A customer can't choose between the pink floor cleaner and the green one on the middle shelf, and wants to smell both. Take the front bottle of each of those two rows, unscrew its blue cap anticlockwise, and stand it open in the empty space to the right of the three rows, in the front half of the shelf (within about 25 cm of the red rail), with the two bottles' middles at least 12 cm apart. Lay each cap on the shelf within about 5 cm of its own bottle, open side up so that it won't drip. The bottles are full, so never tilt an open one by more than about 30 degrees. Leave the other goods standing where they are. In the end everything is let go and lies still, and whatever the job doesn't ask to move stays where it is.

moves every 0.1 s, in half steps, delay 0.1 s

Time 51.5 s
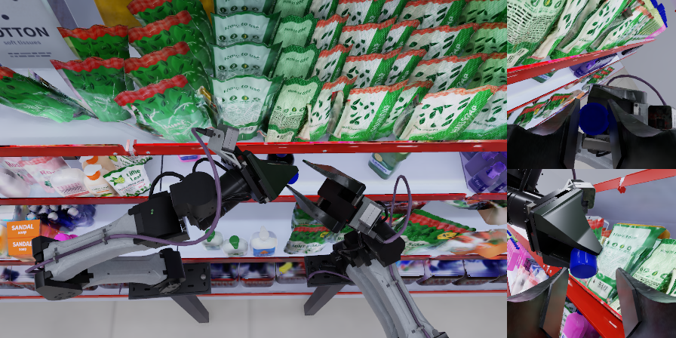C565 R522690335432429516556463574052 L518687340576500565546430445029

R510516491512504503500 L470538531519488513490
R504516496 L480574549523484519490
R500514500502498498500 L494572544517488519490
R496512498 L508572532521494517490
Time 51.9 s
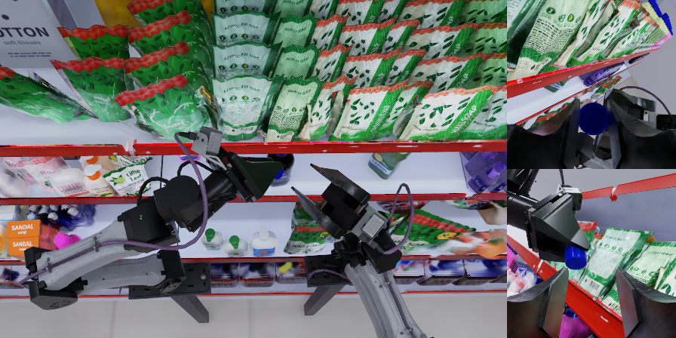C565 R525692334435425514561460568052 L511690344572496570551435443029

R492512498496496496500 L519570521525500515490
R492514502496496496500 L521580521525500515490
R492514506494496496500 L529580517525502517490
R489516515492498494500 L535566512525506513490
